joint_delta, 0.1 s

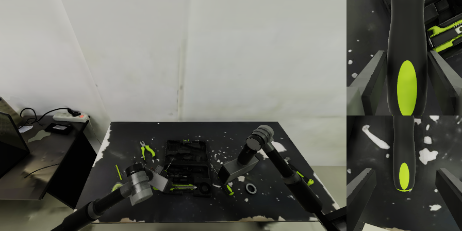R joints 128 -68 -122 -102 42 119 16, 442 -270 80, 1 1 -100, 41 -91 0, 46. L joints -97 -95 159 -114 7 105 -38, 434 57 88, 29 -17 -94, -47 -88 1, 28. Torso joints 568. Base. Camera 143 -1 774, 73 -1 -69, 0 -100 1

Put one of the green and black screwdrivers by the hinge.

R498502498504499497498501 L430524467539356429685486
